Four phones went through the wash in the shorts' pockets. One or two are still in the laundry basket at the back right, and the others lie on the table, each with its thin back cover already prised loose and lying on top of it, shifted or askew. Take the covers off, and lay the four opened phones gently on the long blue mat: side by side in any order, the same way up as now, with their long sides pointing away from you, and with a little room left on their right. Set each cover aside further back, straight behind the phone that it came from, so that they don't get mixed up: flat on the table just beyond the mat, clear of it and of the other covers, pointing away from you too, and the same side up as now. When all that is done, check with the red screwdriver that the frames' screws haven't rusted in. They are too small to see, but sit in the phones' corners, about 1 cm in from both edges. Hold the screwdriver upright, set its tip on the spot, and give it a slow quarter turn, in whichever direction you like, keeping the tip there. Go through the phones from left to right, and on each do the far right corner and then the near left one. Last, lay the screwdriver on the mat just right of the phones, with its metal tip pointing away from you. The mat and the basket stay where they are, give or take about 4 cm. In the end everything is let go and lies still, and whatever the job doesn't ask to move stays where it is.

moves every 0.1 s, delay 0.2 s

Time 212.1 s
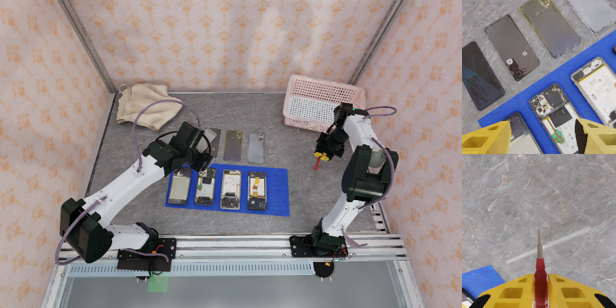C559 R590716376483599499584514448010 L483690363529580552579511439047

R444485504496509513491 L540487499504510504500
R444485503496509514491 L539490498504510504500
R444485503496509514491 L538492497505510505500
R443485502495509514491 L522500497503507506500
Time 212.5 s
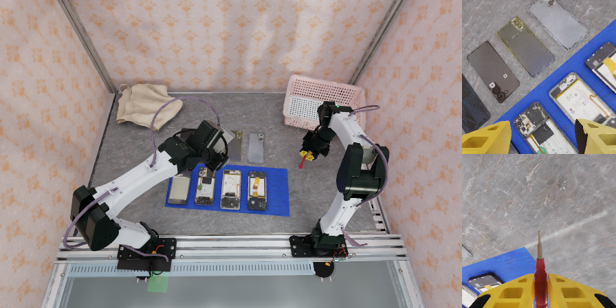C559 R575716376474596494581518444010 L497686362535579551571513431047

R443483502495509514491 L508506499502503506500
R442483502494509514491 L498506501501501505500
R443482501494509514491 L497505502501500504500
R442482501494509514491 L497505502501500504500
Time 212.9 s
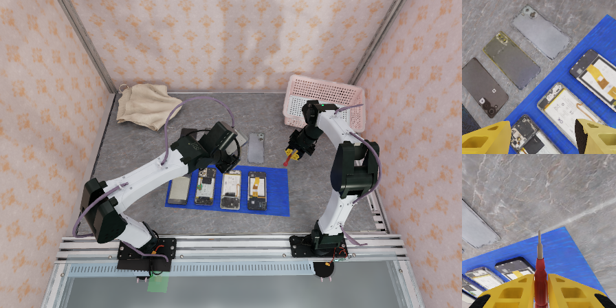C559 R561715376465593489576521439010 L503686361536579550566516427047

R442482500493509514491 L497505502501500504500
R442481501493509515491 L498505502501500504500
R442481502494509515491 L498505502501500504500
R441480503494509515491 L497505502501500504500
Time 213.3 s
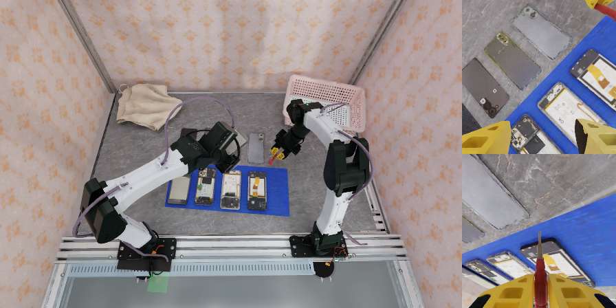C559 R546715375458589483572522434010 L503686361536579550566516426047

R440479504495508516491 L497505502501500504500
R440479506496508516491 L498505501500500504500
R445479506496508516491 L498505502500499504500
R454479506497507514491 L498505502500499504500
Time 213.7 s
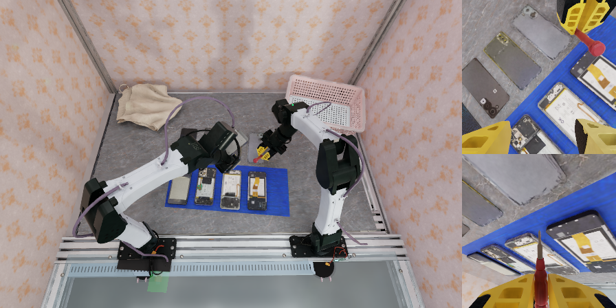C559 R533714374451584479567522429010 L503686361536579550566516426047

R459479506498506513491 L498505502501499504500
R463479506498505512491 L498504502501499503500
R465480505499504512491 L498503502501500503500
R468480504499503512491 L498504501501500503500
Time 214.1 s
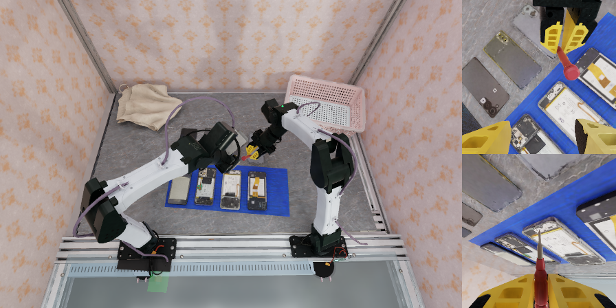C559 R522713374444580477562522424010 L503686361536579550566517426047

R472481504500503511491 L498504501501500503500
R474480504500502510491 L498504501501500503500
R476480504501502510491 L498504502501500503500
R478483502500502509491 L498504501501500503500
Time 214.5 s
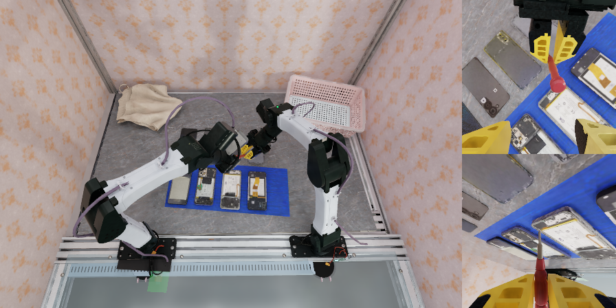C559 R518713374441577476560521423010 L503686361536579550566517426047

R481486499499501508491 L498504501
R482489497498501508491 L498504501
R483489498499501508491 L499504501
R484487499500501508491 L499504501
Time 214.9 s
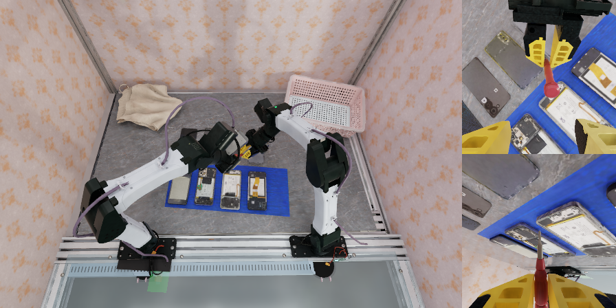C559 R516713374440576475559521422010 L503686361536579550566517426047

R485487499500501507491 L499504501
R486487498500500507491 L499504500
R486487498500500507491 L499504500
R486487498500500507491 L500504500
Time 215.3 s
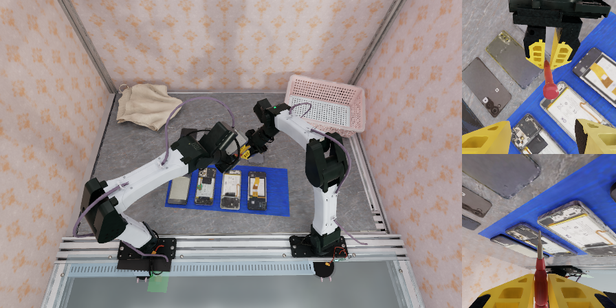C559 R515713374439576475558521421010 L502686361535579551566518427047

R487487498500500507491 L500504500
R487487498500500507491 L500504500
R486487498500500507491 L500504500
R486487498500500507491 L500504500
R487487498500500507491 L500503499
R487487498500500507491 L500502499
R487487498500500507491
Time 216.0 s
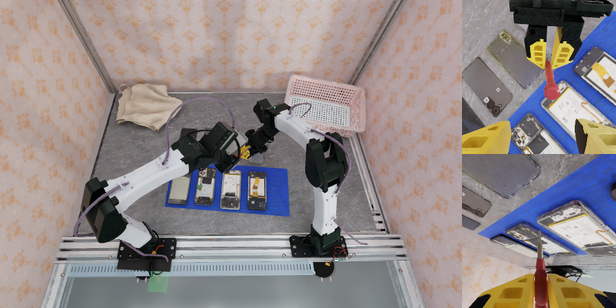C559 R515713374439576475558521421010 L502687361534579551565519427047

R486487498500500507491
R486487498500500507491
R488488499501500506491
R490489500501501505491
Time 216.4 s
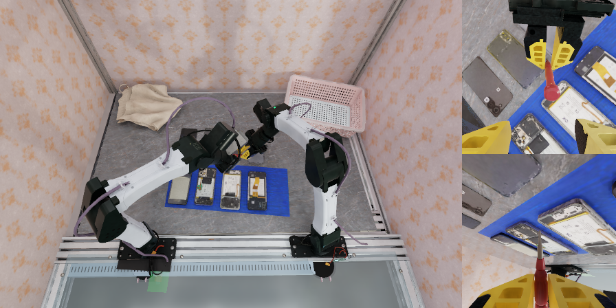C559 R514712374439575475558521421010 L502687361534579551565519427047

R491489500501501505491
R491489500501501505491
R491489499501500505491
R492489499501500505491
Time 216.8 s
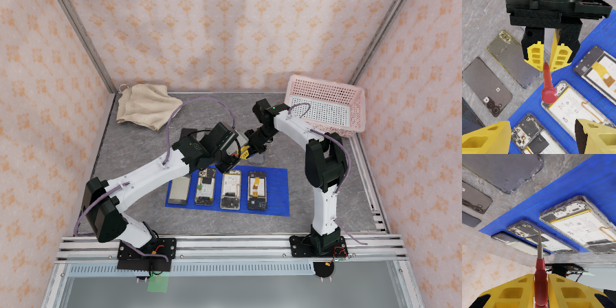C559 R514712374438574475558521421010 L502687361534579551565519427047

R492489499501500505491
R492489499501500505491
R492489499501500505491
R492489499501500505491
R492490499501500504491
R494491499501500503491
R497492500
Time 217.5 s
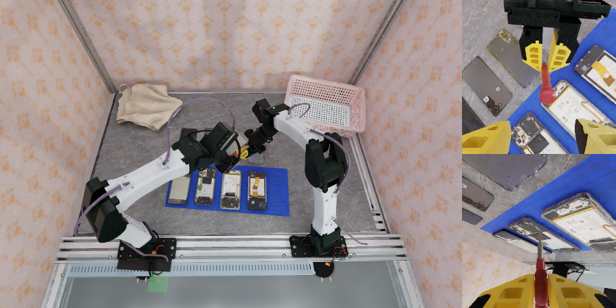C559 R513711373436573475557522421010 L502687361534579551565519427047

R499493501
R499493501
R499493501
R500494501 L502506503
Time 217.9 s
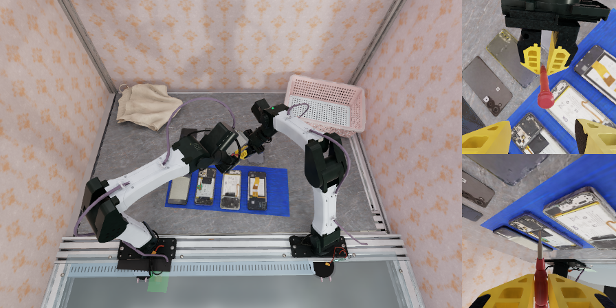C559 R512711373436572474557522421010 L502687361534580550565519427047

R499494501 L505512506
R499494501 L509521512
R500494501 L514523517502500497500
R500494501 L516518519504500495500
R500494501 L516511520505499494500
R500494501 L516504520506500493500
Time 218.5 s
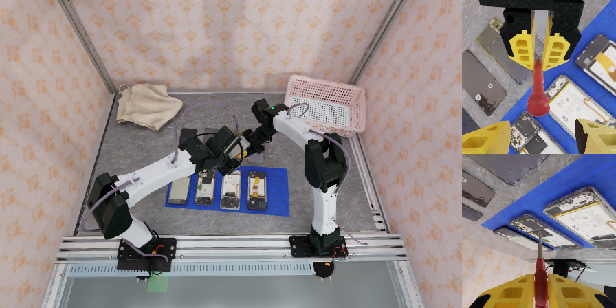C559 R512711373436572474557523421010 L504698362530583547564520425047

R500494501 L515502519505499493500
R500494501 L511502517505499494500
R500494501 L510502516504499494500
R500494501 L508501515504499495500
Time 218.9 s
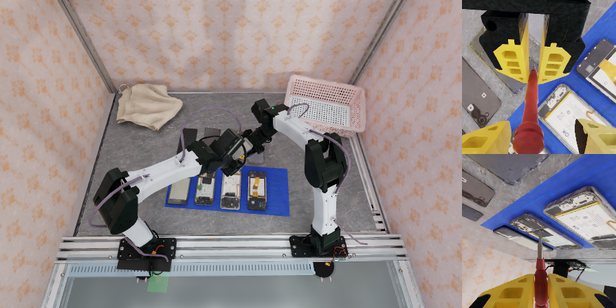C559 R512711373436572474557523421010 L507701364532581549564520425047

R500494501 L508500515504499495500
R500494501 L507500515504499495500
R500494501 L506501515503499495500
R500494501 L505499513503499495500
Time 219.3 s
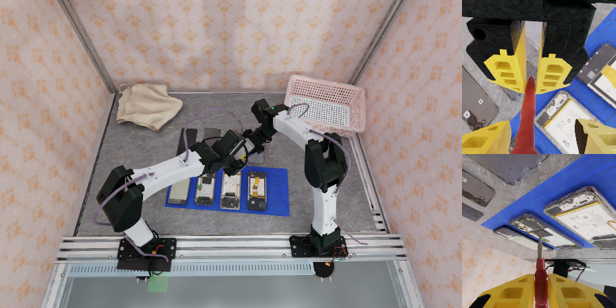C559 R512711373436572474557523421010 L508704366532581549564520426047

R500494501 L504497512503499495500
R500495501 L504495510503499495500
R500496501 L504494510503499496500
R500498501 L504494509502499496500
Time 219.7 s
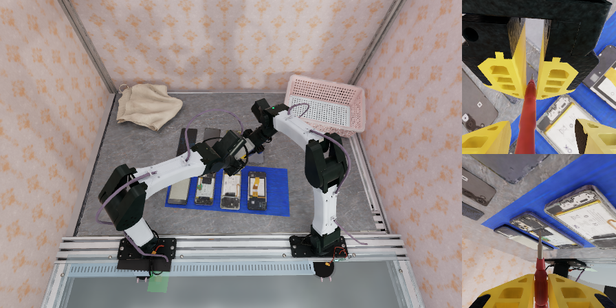C559 R512710373435572475557523421010 L509705367533580550564520426047

L503494509502499496500
L504494509502499496500
L504494509502499496500
L504494509502499496500
L504493509503499496500
L504493509503499495500
L503493509502499496500
L503494508502499496500
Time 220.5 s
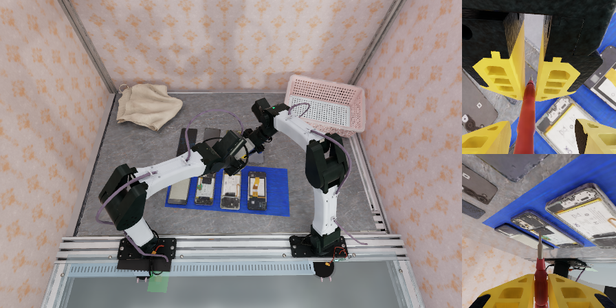C559 R512710373435572475557524421010 L509705367533580550564520426047

L502495507502499497500
L503494506502500497500
L503494506502500497500
L503495506502500497500
L503495506502499497500
L503495506502499496500
L503495506502499496500
L503495506502499496500
L502495506501499497500
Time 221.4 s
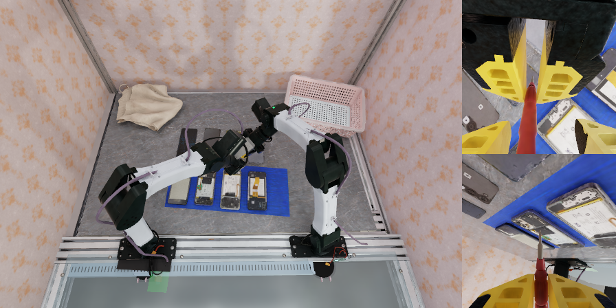C559 R512710373435572475557524421010 L509705368533579551564520426047

L502496505501499497500
L502496505
L502496504
L502496504
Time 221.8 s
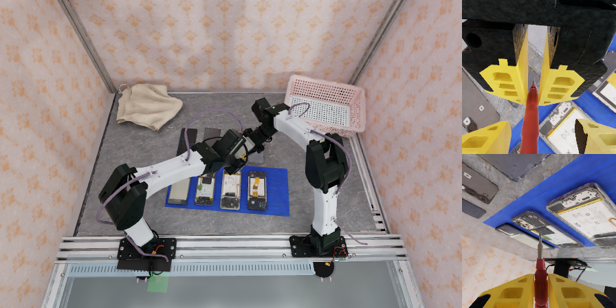C559 R512710373435572475557524421010 L509705368533579551565520427047

L500488505502500496500
L498479506503500495500
L499483506502500496500
L500486504502500496500
L501489502501501497500
L501491502
L501491502
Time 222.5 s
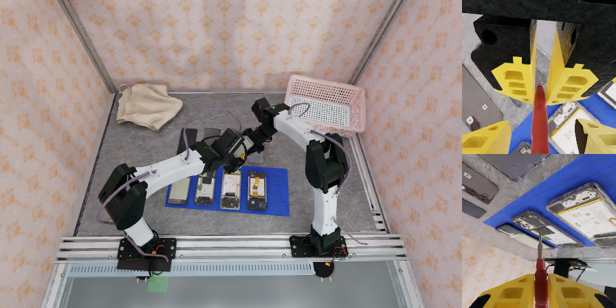C559 R512710373435572475557524421010 L508705370533579552565521427047

L501491502
L502491502
L502491502
L502491501
L502491501501501497500
L503491501501501497500
L503491501501501497500
L503491501501501497500
L503491501501501497500
L503491501501501497500
L502491501501500497500
L502491501
L502491501
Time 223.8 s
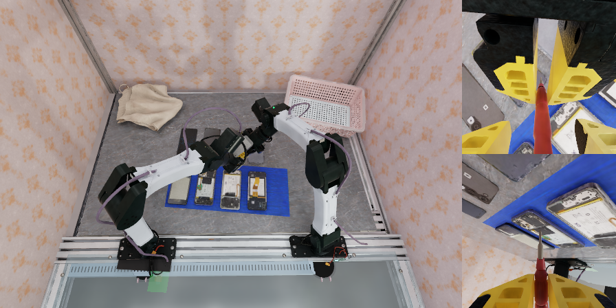C559 R512710373435572475557524421010 L508705370533579551565521427047

L502491501
L502491501
L502491501
L502492501
L502493501
L502495501
